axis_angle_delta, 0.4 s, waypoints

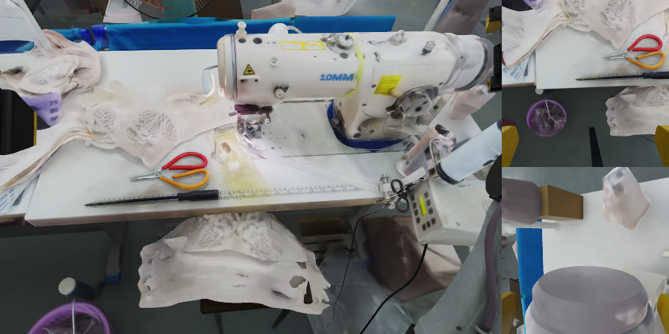R 506 -536 226, 58 -31 -76, -80 -1 -60, 94. L 278 267 307, 49 -2 -87, -3 -100 1, 94. Camera 53 2 554, 55 -9 -83, -9 -99 4

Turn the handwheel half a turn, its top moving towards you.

right position: 1.0 -0.1 -1.8; rotation: 0.94 -0.33 0.09 1.6
left position: 0.0 0.0 0.0; rotation: -0.04 -1.00 0.02 0.1; gripper: 9.4
